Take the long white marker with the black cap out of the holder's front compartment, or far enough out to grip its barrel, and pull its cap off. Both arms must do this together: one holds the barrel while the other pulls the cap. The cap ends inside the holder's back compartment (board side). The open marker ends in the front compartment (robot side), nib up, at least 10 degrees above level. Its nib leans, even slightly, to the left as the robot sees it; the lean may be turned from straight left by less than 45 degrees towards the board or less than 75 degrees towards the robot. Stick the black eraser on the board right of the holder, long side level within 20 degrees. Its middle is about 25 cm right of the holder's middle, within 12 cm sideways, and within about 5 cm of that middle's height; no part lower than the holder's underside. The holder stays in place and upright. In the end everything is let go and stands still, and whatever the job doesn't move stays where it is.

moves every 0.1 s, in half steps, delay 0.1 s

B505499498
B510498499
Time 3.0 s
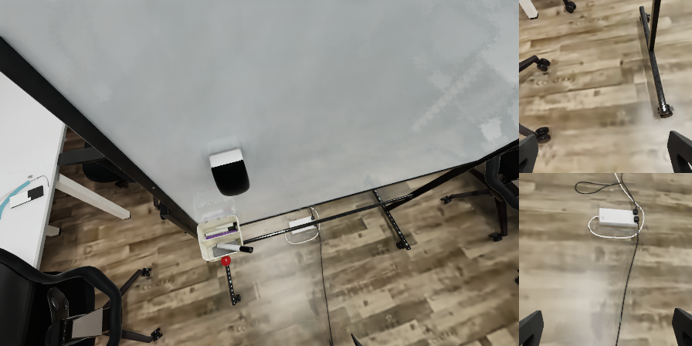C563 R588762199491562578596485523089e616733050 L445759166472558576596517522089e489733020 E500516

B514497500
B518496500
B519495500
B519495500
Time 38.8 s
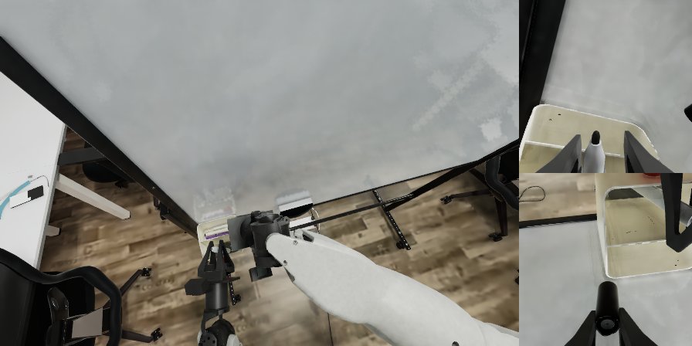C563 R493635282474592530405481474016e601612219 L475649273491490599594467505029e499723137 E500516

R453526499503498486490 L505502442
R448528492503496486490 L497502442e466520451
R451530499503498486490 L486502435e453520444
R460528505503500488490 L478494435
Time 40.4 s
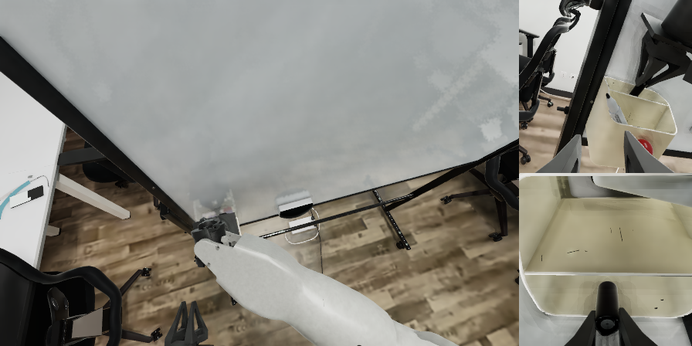C563 R475650285489593535404499473016e576615215 L461650238491491599594467505029e481730108 E500516

R496524501e492522500 L500494498e481498493
R496522501e492522500 L500496498e475496492
R496524499
R498518500
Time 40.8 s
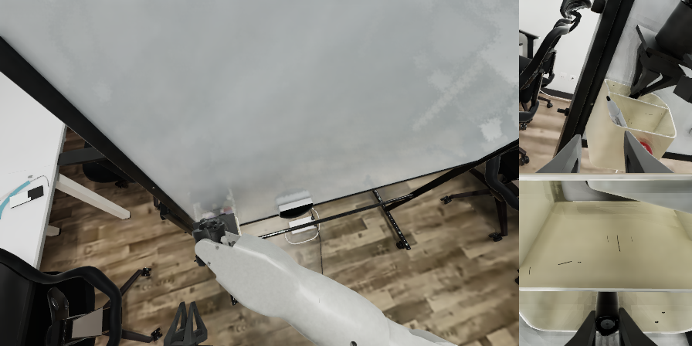C563 R475654285489593535404498473016e575617216 L460649238491490599594467506029e480730108 E500516

R500510500501500496514
R500506500501500496511
R499506498500500498509
R499504498
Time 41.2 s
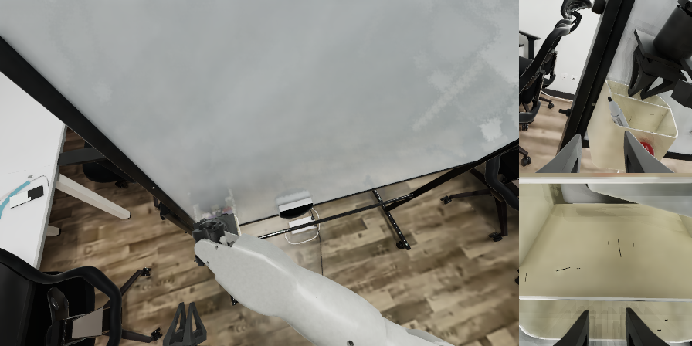C563 R474655286489593535404499473025e575618215 L460649238490490599594467506029e479730107 E500516

R500504498
R500504498
hold
hold
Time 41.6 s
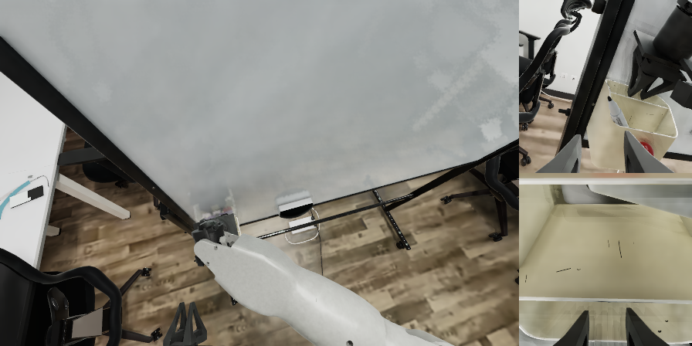C563 R474655286490593535404499473025e575618215 L460649238490490599594467506029e479730107 E500516

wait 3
R505466489
R511432478500500502500
R537424474496498518500
R569416485495500532500
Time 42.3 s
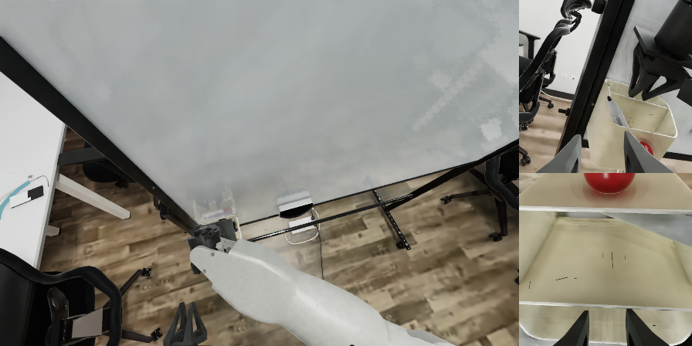C563 R474652280489594533404499471025e577617216 L460649238490490599594467506029e479730107 E500516

R599440499492504535500e654492526
R606454505490506535500e653504520
R593468498491504531500e637512512
R563478494492500523500e595510506
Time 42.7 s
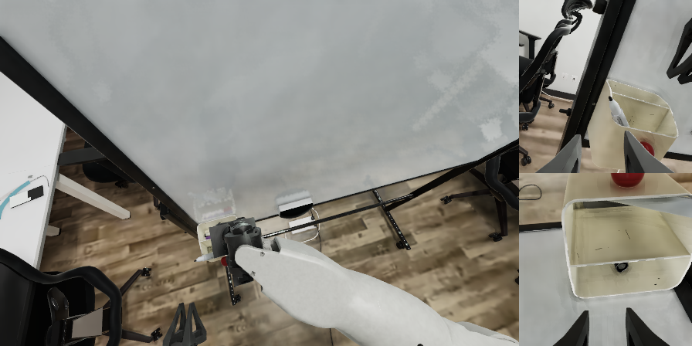C563 R486640279473591531406481472025e596614219 L460649238490490599594467506029e479730107 E500516

R550480496493500519500e574508501
R541484500496502516500
R530488495497500514500
R526490496496500509500
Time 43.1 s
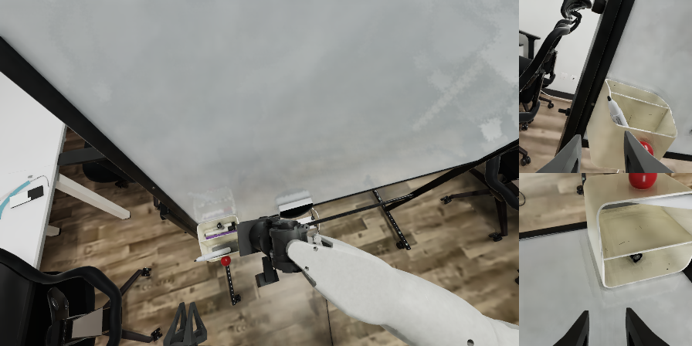C563 R496637278462588528409469474025e612616220 L460649238490490599594467506029e479730107 E500516

R521490497496500509500
R517488498498500508500
R518490500498502508500
R518490502498502508500
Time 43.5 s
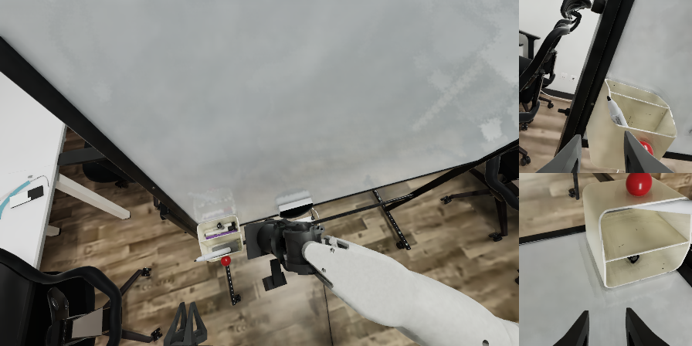C563 R498635277458587526410464474025e617617219 L460649238490490599594467506029e479730107 E500516

R516492500498500508500
R513494499499500506500
R508494500
R504496501
